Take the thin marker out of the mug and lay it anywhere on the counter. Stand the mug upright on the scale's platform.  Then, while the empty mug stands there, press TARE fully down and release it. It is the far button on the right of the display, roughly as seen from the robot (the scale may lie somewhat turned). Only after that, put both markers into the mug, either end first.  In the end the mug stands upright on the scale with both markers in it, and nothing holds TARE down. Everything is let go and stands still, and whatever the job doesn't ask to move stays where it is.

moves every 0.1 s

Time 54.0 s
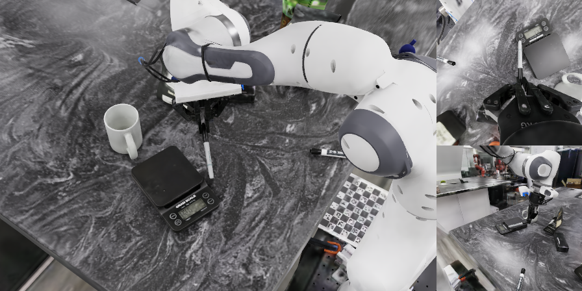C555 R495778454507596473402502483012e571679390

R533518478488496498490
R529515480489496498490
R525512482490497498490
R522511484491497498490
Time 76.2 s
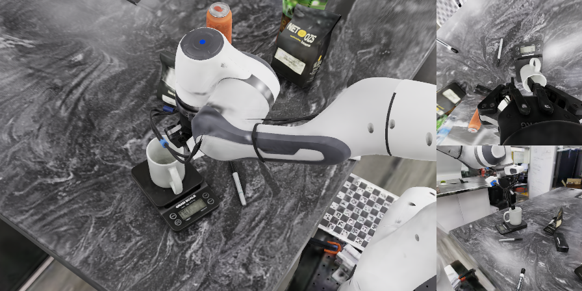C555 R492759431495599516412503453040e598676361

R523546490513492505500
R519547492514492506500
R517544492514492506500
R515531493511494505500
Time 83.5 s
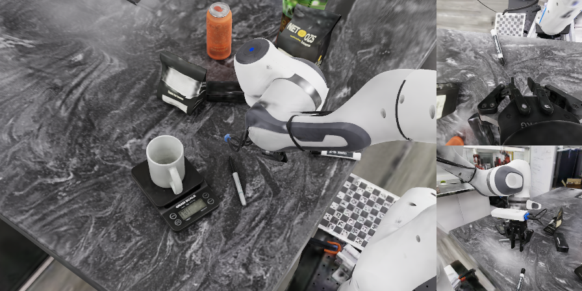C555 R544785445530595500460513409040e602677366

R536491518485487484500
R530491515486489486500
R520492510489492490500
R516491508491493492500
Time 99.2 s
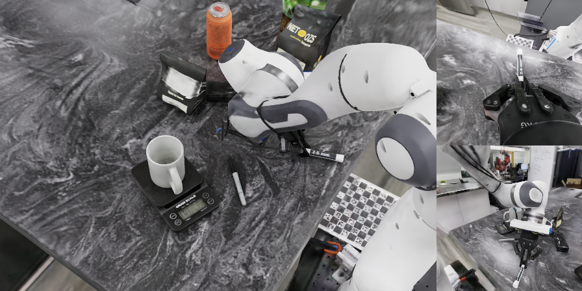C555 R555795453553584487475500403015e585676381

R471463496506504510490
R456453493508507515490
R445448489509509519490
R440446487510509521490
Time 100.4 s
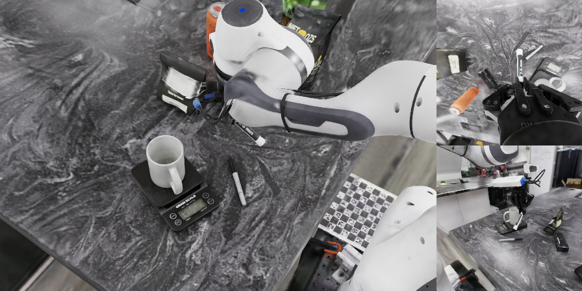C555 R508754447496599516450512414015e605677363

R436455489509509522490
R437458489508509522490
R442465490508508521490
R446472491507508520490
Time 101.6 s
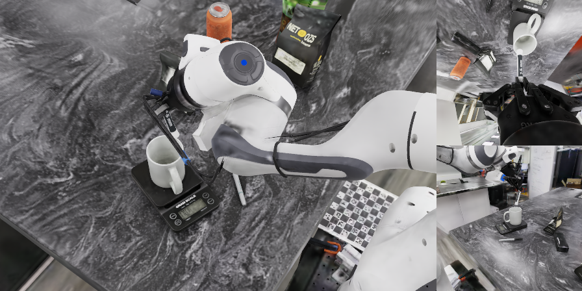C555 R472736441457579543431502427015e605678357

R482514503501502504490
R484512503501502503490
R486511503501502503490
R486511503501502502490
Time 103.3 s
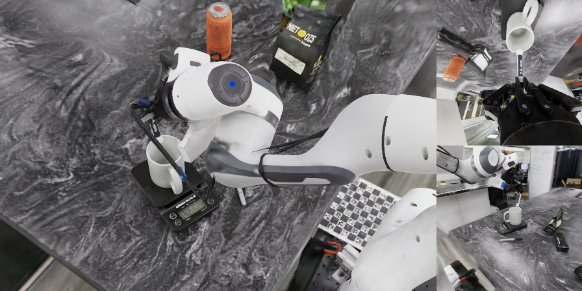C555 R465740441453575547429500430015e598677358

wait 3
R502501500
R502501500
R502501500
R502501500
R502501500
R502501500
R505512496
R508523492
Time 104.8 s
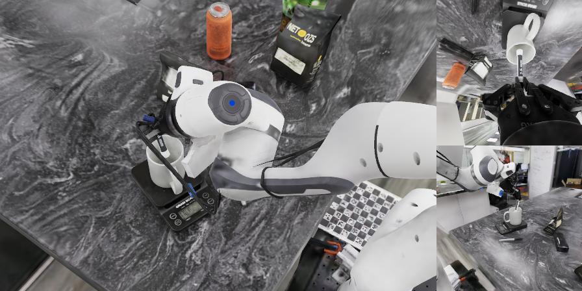C555 R468752439456577547428501430015e597677358

R505524494501499504490
R505523494501499503490
R504518494501499503490
R503515495501499503490
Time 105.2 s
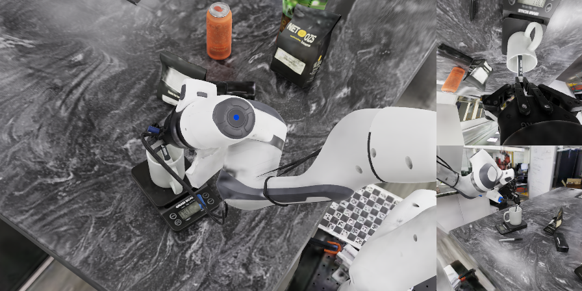C555 R470758438456576547428502430015e596677357

R502513495501499503490
R501511495500499503490
R501511495500499503490
R501510496500499503490
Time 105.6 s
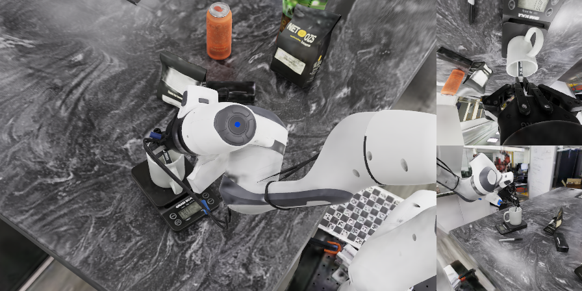C555 R470762437456577547428502430015e595677356

R501510496501499503490
R501509496501499503490
R500507496500499504490
R500504497500499504490
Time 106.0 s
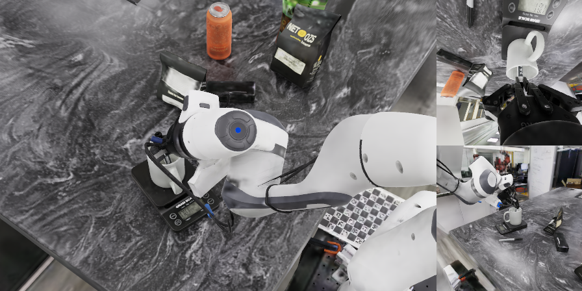C555 R471764437456576547428502431015e594677356

R500501497500498503490
R499500497500498503490
R499500497500498503490
R499500497500498503490
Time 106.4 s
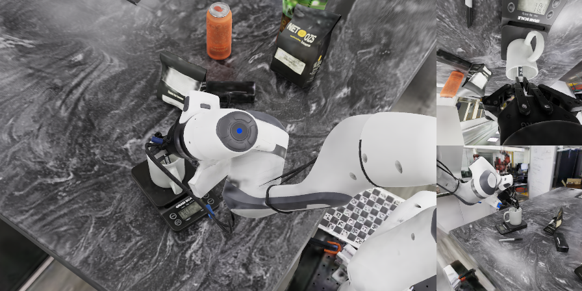C555 R471764437455576547428501430015e594677356

R500500498
hold
hold
hold
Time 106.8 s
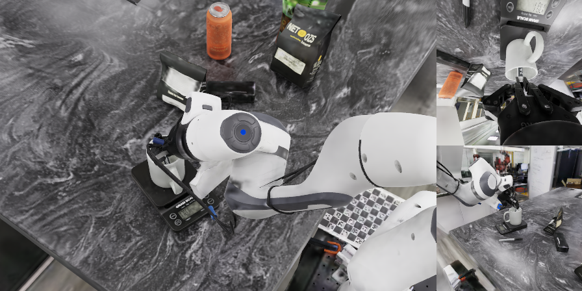C555 R470765436453575547429499430015e594677356

hold
hold
R501499498
R501499498
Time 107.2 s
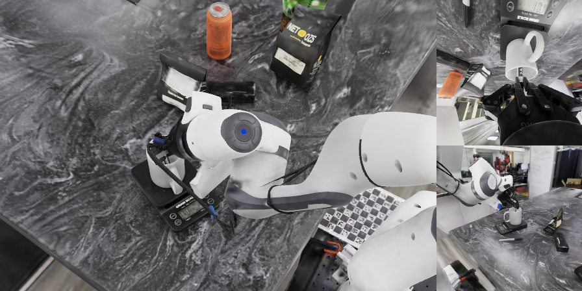C555 R470764436453575547429499429015e594677356

hold
hold
hold
hold
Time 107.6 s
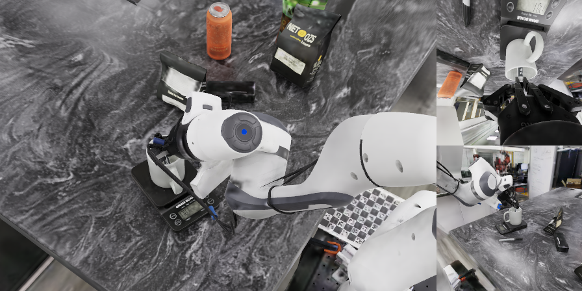C555 R470764436453575546429500429015e595677356

hold
hold
hold
hold
hold
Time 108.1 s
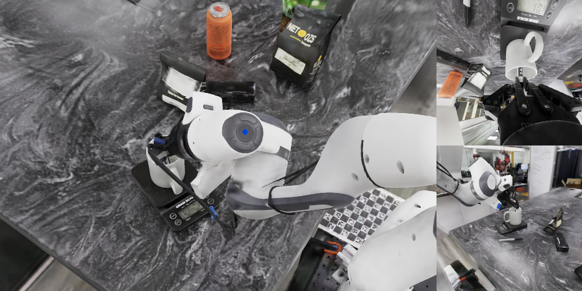C555 R471764436453575547429499429015e595677356

R500501500500501500525
R500501500500501500525
R500501500500501500524
R500501500500501500516
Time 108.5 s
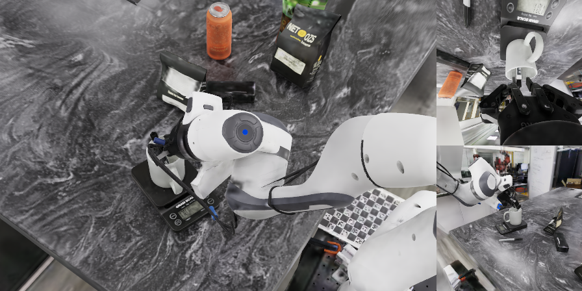C555 R471764436453575547429499429036e595677356

R500501500500501500507
hold
hold
hold
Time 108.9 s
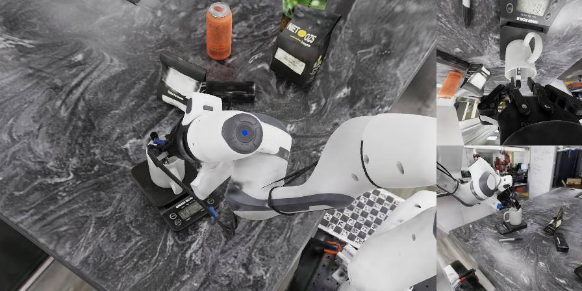C555 R471764436453575546429499429040e595677356

hold
hold
hold
hold
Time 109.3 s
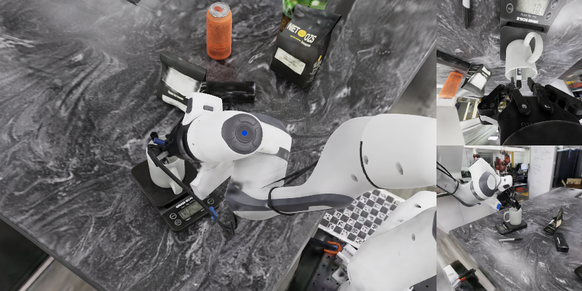C555 R471764436453575547429499430040e595677355

R505486496
R510472491
R520470493495502496500
R527472496489503493500
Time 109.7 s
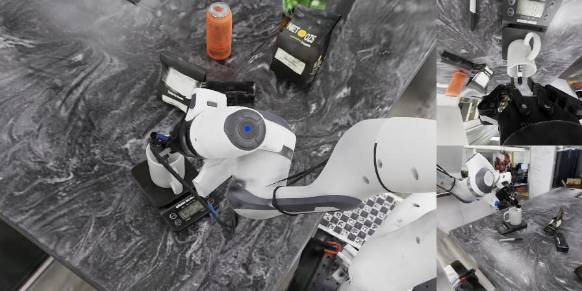C555 R474760435456577547426499433040e600678354

R530484503483504490500
R529494508479504488500
R526505512477504488500
R524512513477504487500
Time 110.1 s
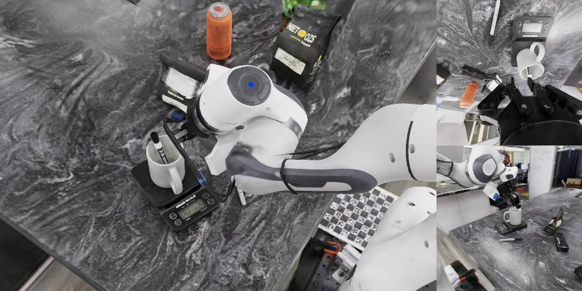C555 R486757438468588534420495440040e607679356

R521518514476504487500
R518521514476504487500
R512522513475504487500
R508521513475505487500
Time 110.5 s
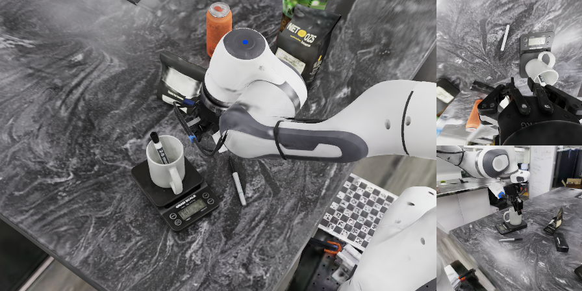C555 R496762441482597515415492449040e603677362

R505520512475505487500
R504520513476505487500
R505521514476505487500
R506522515476505487500
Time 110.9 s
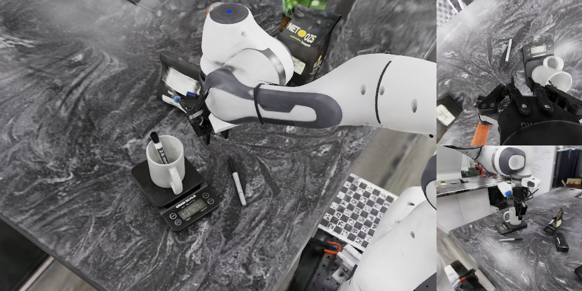C555 R501768442495600493410492458040e594675371

R507524517476506488500
R507525518476506488500
R507525519477506488500
R506524518479505489500
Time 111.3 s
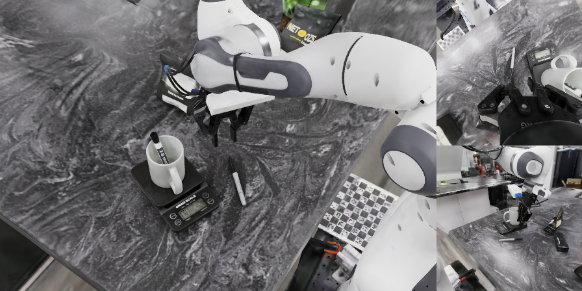C555 R506773443504596473406495466040e584676379

R503522517482504491500
R501519515485503493500
R500516514488502494500
R500513512490501495500
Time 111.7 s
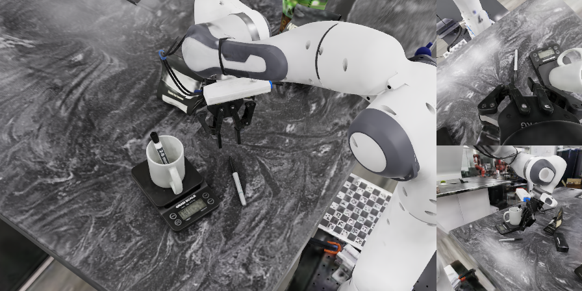C555 R508778446510590458404498472040e575678388

R500511511491501496500
R500511511491501497500
R500511511491501497500
R500511511492501498500
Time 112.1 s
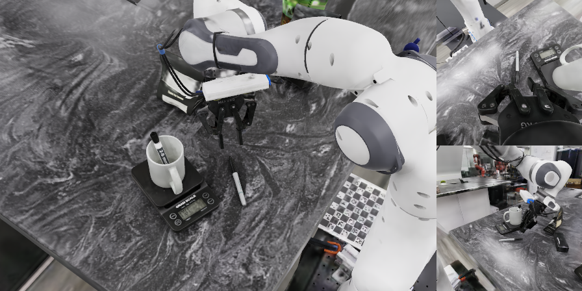C555 R510780446513586451403500475040e571680392

R498509510495500498500
R497507509496499499500
R496505508
R496504507
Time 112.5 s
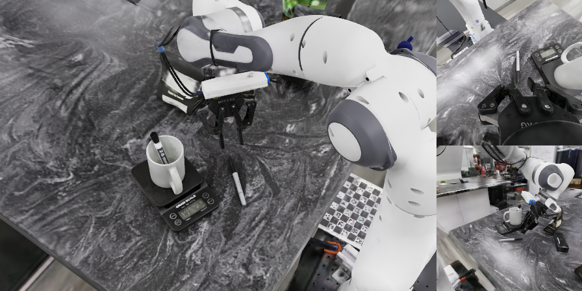C555 R510781447514584448403501475040e568681394

R497505507
R498505507
R498505505
R498503502
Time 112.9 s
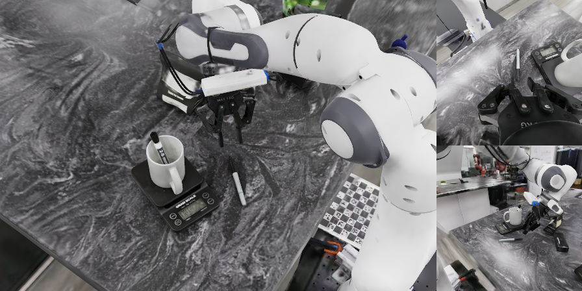C555 R510783449514584447403500475040e566682396

hold
R499499499
R500498498
R501498499
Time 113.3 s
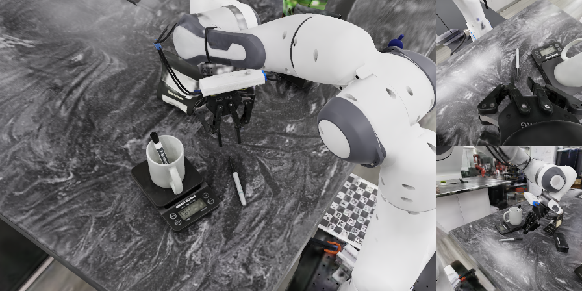C555 R509783449515583447403500474040e566682397

R502499499
R502499499
R501499499
R501499498
R501499498
R501499498
R504509493501503500500
R506517488501506500500
R506520487501507500500
R505523489502507501500
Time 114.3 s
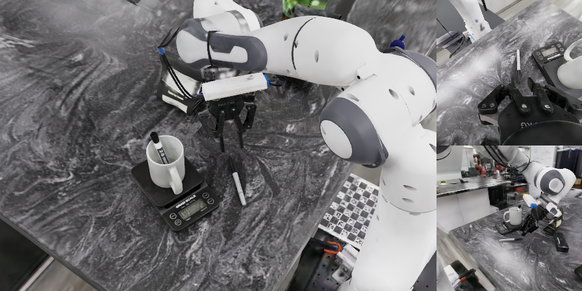C555 R511786447514582445403501477040e566682396

R503522491503506501500
R502521492503505501500
R501517494503505501500
R500515495503504501500
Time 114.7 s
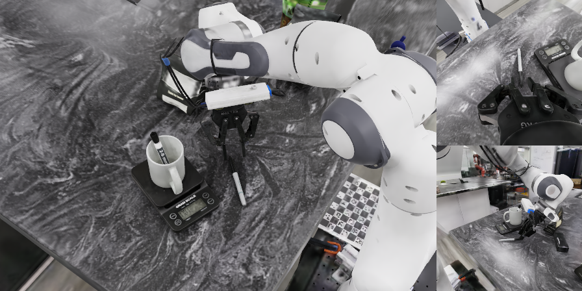C555 R512791445512582445402501479040e567682396

R499513497503503501500
R498513497503503501500
R498514498503503501500
R498515498503503501500
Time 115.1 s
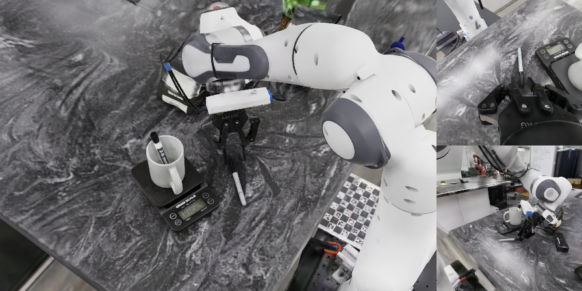C555 R512793444512582445402501480040e567682395

R498513498503502501500
R498510499503502501500
R497508500503502501500
R497506501503502501500
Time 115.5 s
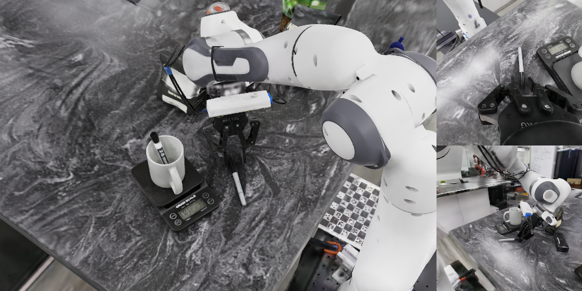C555 R512794443512583445402501480040e567682395

R497506501503502501500
R497506501503502501500
R498505500502502501500
R499502499
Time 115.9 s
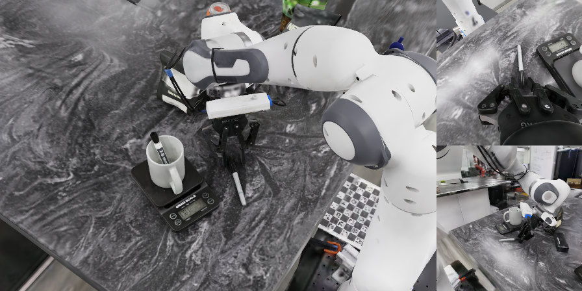C555 R512796443511584446402500481040e567682395

hold
hold
hold
hold
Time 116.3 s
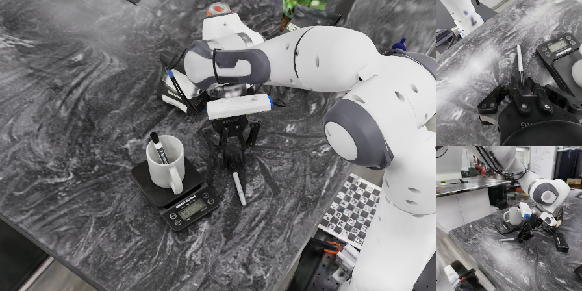C555 R512796443510584447402500482040e568681395

hold
hold
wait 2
R500501501500500500460
R500501501500500500460
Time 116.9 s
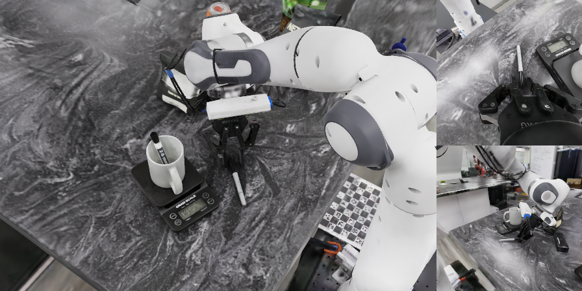C555 R512796443510584447402500482032e568681395

R500501501500500500464
R500501501500500500473
R500501501500500500482
R500501501500500500487
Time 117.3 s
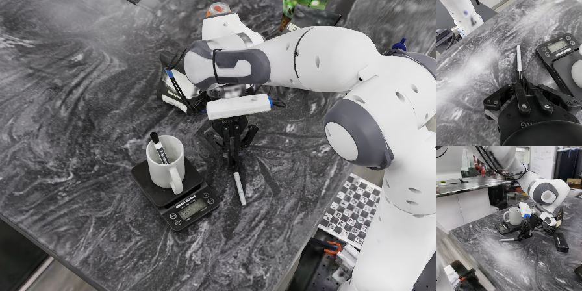C555 R512796443510584447402500482013e568681394

R500501501500500500487
R500501501500500500487
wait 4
R498487501502499501490
R495473500505499502490
R489455500512497504490
R484440499519495506490
R481431498524494507490
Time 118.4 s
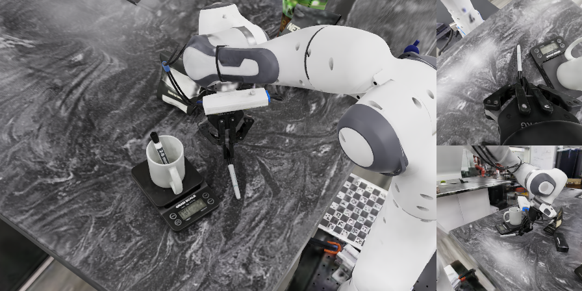C555 R507786445507590456402497479013e573679389

R481429494526494508490
R484431492527494509490
R486435492527494509490
R487438492526494509490
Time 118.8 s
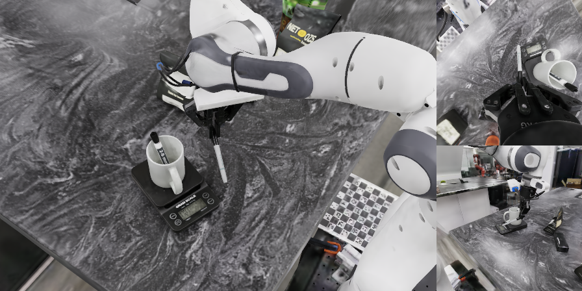C555 R499765444499598482404494473013e586675377

R487440493526493508490
R485445494526493508490
R482449495526494508490
R479456495526494508490
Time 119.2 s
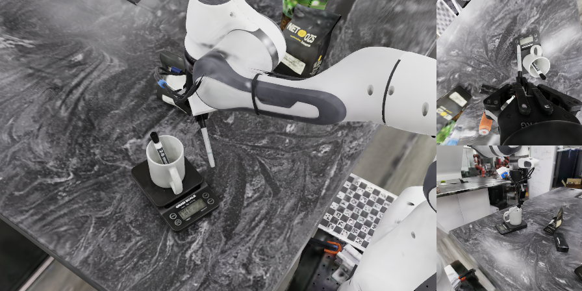C555 R492747443490599508406494465013e596676368

R477461495526494508490
R473468494525494508490
R470472494525494508490
R467480495524494508490
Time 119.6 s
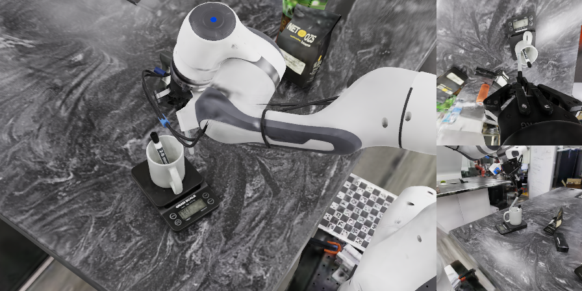C555 R483738442481593530409495459012e600676362

R468487496522494507490
R473492497518495505490
R479497500515497504490
R483499502512498503490
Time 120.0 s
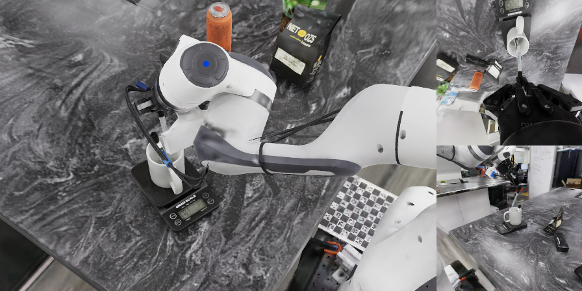C555 R471735439471583548412496453012e599677360

R486500504510498502490
R488501505508499501490
R489501505507499501490
R490501505506499500490
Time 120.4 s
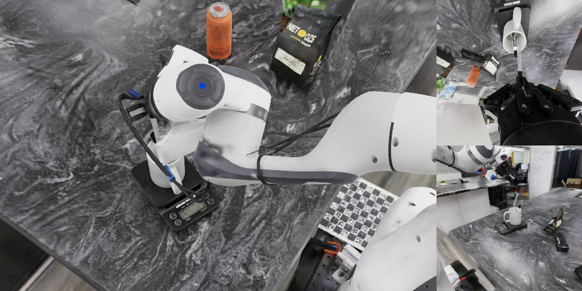C555 R467735438468578553413498452012e598677359

R490501505506499500490
R491500505506499500490
R491500506506499501490
R494500506504500500490
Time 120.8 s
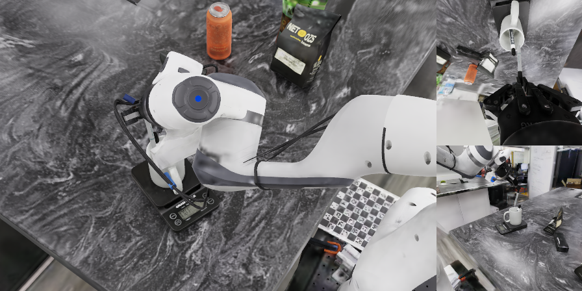C555 R464735438467576556413499450012e596677359

R497500506
R499499506
R499497506
R499497506
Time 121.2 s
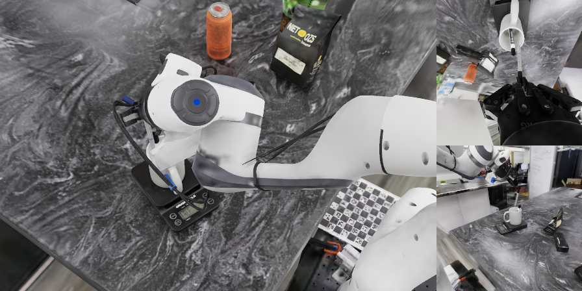C555 R464736438467575557413499451012e596677359

R499497505
R498498504
R498498503
R498498502
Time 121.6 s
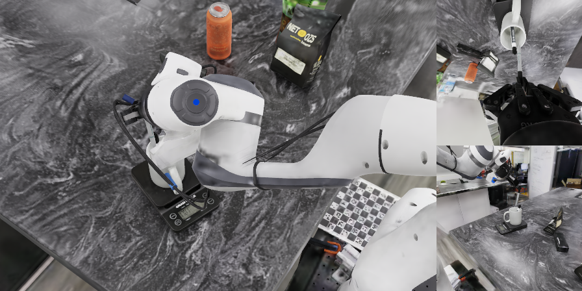C555 R464736439467574558413500451012e596677359

R498498501
hold
hold
hold
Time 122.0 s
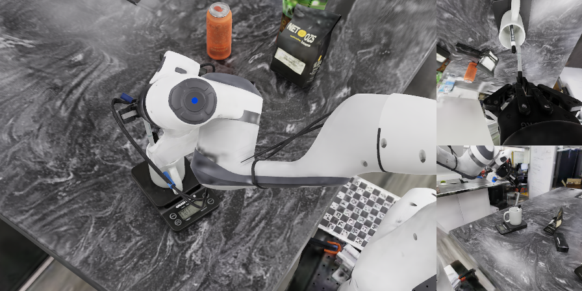C555 R463735440467574558413500451012e595676359

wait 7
R515503499
R528505497
R534514495
R537523491
R529532487
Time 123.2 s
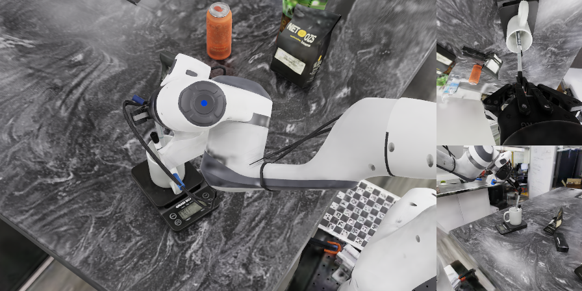C555 R470739440470575559412501453012e598677357

R521538485500497501490
R513530488501497502490
R509528489501498503490
R506525490501499503490
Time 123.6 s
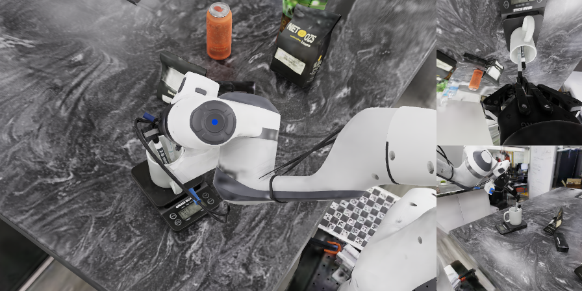C555 R473749438470576558413502451012e600678356

R506523491501499503490
R505519493501499503490
R505516494501499503490
R504514495501499503490
